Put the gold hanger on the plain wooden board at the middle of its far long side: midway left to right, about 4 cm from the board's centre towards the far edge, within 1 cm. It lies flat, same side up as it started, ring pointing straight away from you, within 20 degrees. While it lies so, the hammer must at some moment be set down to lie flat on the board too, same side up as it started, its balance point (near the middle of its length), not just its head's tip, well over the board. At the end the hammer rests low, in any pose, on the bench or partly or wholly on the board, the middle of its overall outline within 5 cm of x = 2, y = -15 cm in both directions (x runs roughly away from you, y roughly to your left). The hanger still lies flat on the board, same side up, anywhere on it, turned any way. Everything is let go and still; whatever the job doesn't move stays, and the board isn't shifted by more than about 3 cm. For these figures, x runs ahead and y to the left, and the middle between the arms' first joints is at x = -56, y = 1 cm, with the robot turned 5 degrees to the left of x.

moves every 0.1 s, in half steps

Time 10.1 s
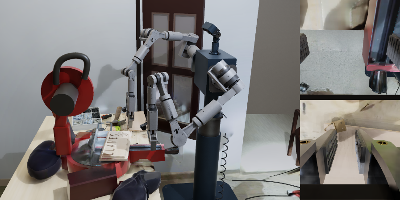C520 R469701684494600498481501598021e504565726 L504677571501600500488500599082e534658556

R510498539500566500500
R503498543500566500500
R497498544500566500500
R495498542500566500500
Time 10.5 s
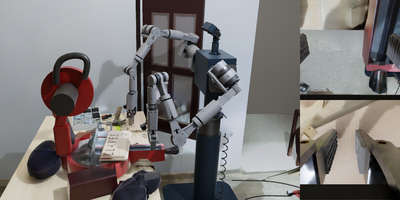C520 R470701692495600501532501595021e506562726 L504677571501600500488500599082e534658556

R495500542502566500500
R495500542502566500500
R495500542500566500500
R495500544500566500500
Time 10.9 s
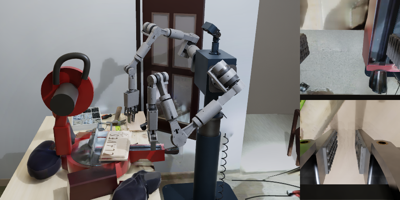C520 R469701701496600504574501567021e507560726 L504677571501600500488500599082e534658556

R495500542502564500500
R495500540502562500500
R496500536500554500500e490494515
R496500532500548500500e488492519
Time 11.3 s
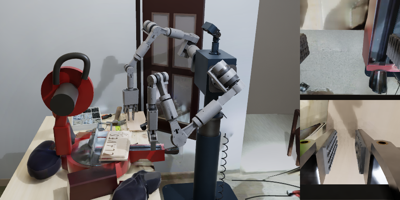C520 R468701709498600506596501528021e507559727 L504677571501600500488500599082e534658556

R497502524500538500500
R498508518500530500500
R499512512500518500500
R499514508500508500500
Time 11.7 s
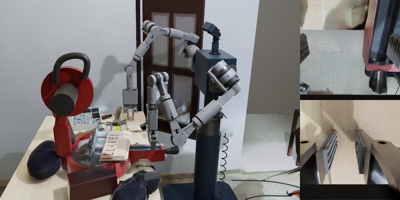C520 R468702712499600505600501510021e506559728 L504677571501600500488500599082e534658556

R500508502
hold
hold
hold
R500490500500492500514
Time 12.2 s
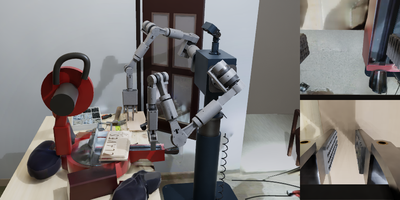C520 R468703712499600506600500509022e505559729 L504677571501600500488500599082e534658556

R500480500500484500505
R499474492500460500500
R498472486498438500500
R497480475496416498500
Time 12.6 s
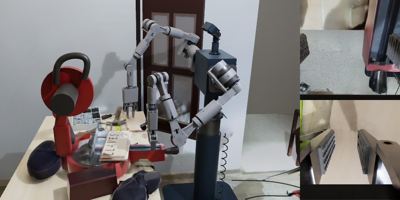C520 R468698710498600505589500546027e505556731 L504677571501600500488500599082e534658556

R498490470496400498500
R496498463496396498500
R498500464496392496500
R498500464497392494500
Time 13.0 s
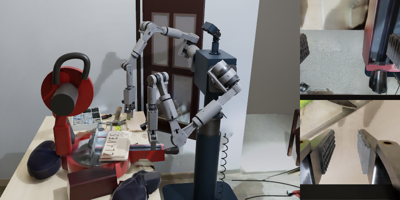C520 R467697703498600501526500596027e500557736 L504677571501600500488500599082e534658556

R498500466499394494500
R496500463498394496500
R496500463501392494500
R498502466503392494500
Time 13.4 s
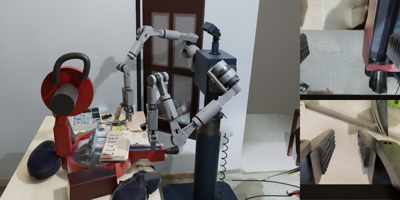C520 R466697696502600502446499584027e495563738 L504677571501600500488500599082e534658556

R498502464502394496500
R500502464502394496500
R498500462502392496500
R498502464504394498500
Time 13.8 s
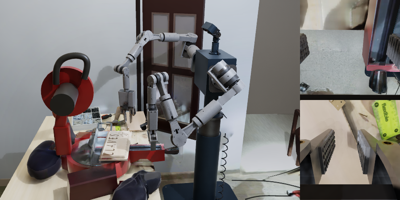C520 R465697689501600506401500516027e495570735 L504677571501600500488500599082e534658556

R498502464504396500500
R500504468502412500500
R501504474502428500500
R502514486502458500500
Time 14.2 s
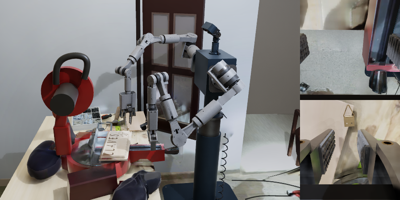C520 R465698683496600507410500456027e496574731 L504677571501600500488500599082e534658556

R501524492500484500500
R500524498
R502518500
R500508500
